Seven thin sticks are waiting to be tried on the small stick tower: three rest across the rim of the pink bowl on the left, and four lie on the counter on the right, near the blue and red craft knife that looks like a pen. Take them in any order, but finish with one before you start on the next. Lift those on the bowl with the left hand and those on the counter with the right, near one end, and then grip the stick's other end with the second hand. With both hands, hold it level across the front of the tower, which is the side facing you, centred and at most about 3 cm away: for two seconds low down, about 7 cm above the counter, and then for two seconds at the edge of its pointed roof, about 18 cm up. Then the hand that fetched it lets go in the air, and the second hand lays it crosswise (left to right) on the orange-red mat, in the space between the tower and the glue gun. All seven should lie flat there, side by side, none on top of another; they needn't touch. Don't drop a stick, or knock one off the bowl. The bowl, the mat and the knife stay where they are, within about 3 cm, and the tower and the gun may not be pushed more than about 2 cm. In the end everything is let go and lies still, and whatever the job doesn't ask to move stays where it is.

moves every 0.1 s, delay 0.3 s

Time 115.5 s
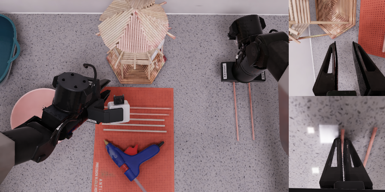C573 R563717331500600510600500499003 L482696320541565565500571429024

R491474496502515507498 L498504501
R490476496503517507498 L498502500
R489480494503517508498 L498502500
R487486493503517508498
R487487493504516508498
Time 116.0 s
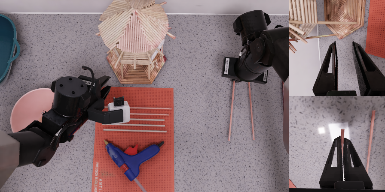C573 R562710329495600509598507480003 L482695321541559570500576435024

R486488494505516508498
R486488494505516508498
R485489494505516508498
R485490494506516508498
R484491494506515507498
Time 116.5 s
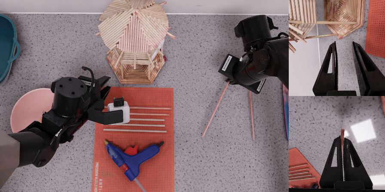C573 R557705327486598517585520451003 L482696321541559570500576435024

R485491494507515507498
R485492495508516506498
R486493494507516506498
R485494495508515506498
R485494496508516505498
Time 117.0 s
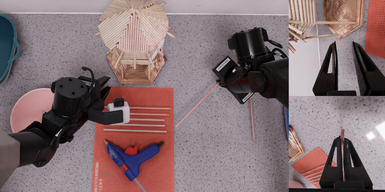C573 R550702325482593531563535431003 L482696321541559570500576435024

R484495496508516505498
R483495497509515505498
R484497497509515504498
R483497497509515504498
R481497498510514503498
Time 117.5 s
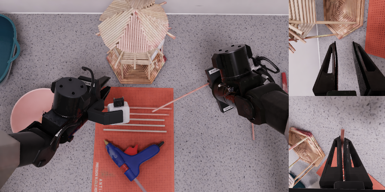C573 R545700324485587546539548422003 L482696321541559570500576435024

R479498498511514503498
R475500499511513503498
R473503499511512502498
R472503500509509501498
R472502500507506501498
